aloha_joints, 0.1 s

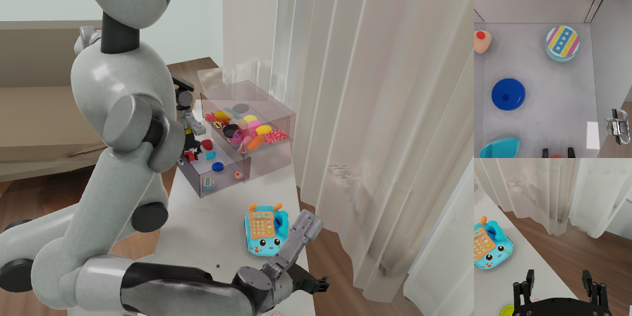R joints -41 15 62 -118 11 26 71, 255 -440 255, 76 30 -57, 37 -93 1, 69. L joints 4 68 35 -99 3 16 -52, 237 319 27, -1 -28 -96, -100 -9 4, 28. Camera -72 -763 902, 34 71 -62, 91 -42 1
[0.062, 1.179, 0.606, -1.731, 0.055, 0.284, -0.914, 0.41, -0.724, 0.269, 1.074, -2.066, 0.185, 0.457, 1.233, 1.00]

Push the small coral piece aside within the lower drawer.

[0.063, 1.194, 0.620, -1.770, 0.111, 0.369, -0.912, 0.41, -0.724, 0.269, 1.074, -2.066, 0.185, 0.457, 1.233, 1.00]
